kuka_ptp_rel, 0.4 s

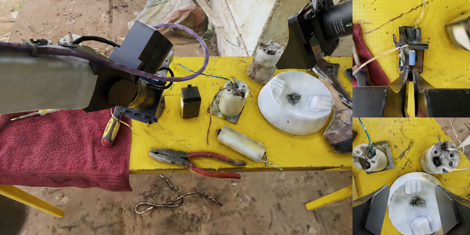R joints -2 98 80 -40 -31 -40, 408 -254 147, 47 51 -72, 73 -68 0, 71. L joints -40 106 66 -18 -10 -16, 333 54 34, 51 -21 -83, -37 -93 1, 6. Camera 37 17 479, 54 -5 -84, -5 -100 3

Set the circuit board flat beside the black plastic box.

R: PTP_REL {A1 0.03, A2 0.04, A3 0.07, A4 -0.14, A5 0.10, A6 -0.24}
R: GRIP(71.4)
L: PTP_REL {A1 0.22, A2 0.43, A3 -0.63, A4 1.31, A5 0.39, A6 0.83}
L: GRIP(0.0)
